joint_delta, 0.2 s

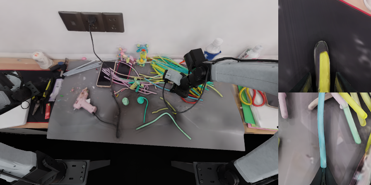R joints 16 109 64 -30 -20 -50, 351 -150 14, 14 39 -91, 93 -36 -1, 2. L joints 37 111 45 23 3 0, 359 572 2, 61 40 -68, 58 -82 4, 29. Camera 59 4 557, 46 1 -89, 2 -100 -1

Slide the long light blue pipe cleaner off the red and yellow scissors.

R501496513481507500498 L500454516438499500501
